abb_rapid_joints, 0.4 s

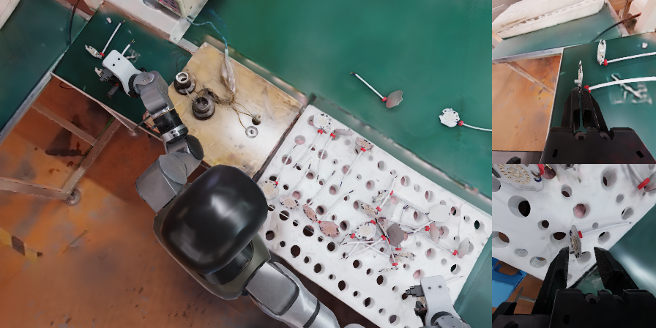R joints -11 -79 2 50 3 -10 69, 195 -458 70, 28 0 -96, 76 -61 22, 36. L joints -33 14 73 -3 5 54 43, 103 491 45, -29 80 -52, 96 20 -21, 2. Camera 41 -37 987, 13 11 -98, 66 -75 0
T_ROB_R: MoveAbsJ [-11.0,-79.0,2.1,49.7,3.2,-10.4,69.2], vmax, fine, tool0;
T_ROB_R: g_MoveTo 35.8;
T_ROB_L: MoveAbsJ [-33.2,13.5,73.0,-3.0,5.3,53.8,43.2], vmax, fine, tool0;
T_ROB_L: g_MoveTo 1.6;

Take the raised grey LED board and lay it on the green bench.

T_ROB_R: MoveAbsJ [-11.4,-78.5,2.4,49.7,3.1,-9.8,69.2], vmax, fine, tool0;
T_ROB_R: g_MoveTo 36.0;
T_ROB_L: MoveAbsJ [-33.3,13.4,72.9,-3.0,5.0,53.9,43.1], vmax, fine, tool0;
T_ROB_L: g_MoveTo 0.0;
